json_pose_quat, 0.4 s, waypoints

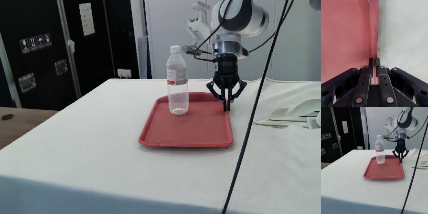R 314 -98 24, -7 41 -91, -99 -16 0, 9. Camera 244 767 391, 30 -87 -38, -95 -30 -8
{"arm": {"position": [0.314, -0.098, 0.024], "rotation": [0.139, -0.742, 0.635, 0.164], "gripper": 0.009}}

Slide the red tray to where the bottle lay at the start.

{"arm": {"position": [0.318, -0.097, 0.025], "rotation": [0.144, -0.740, 0.637, 0.164], "gripper": 0.051}}
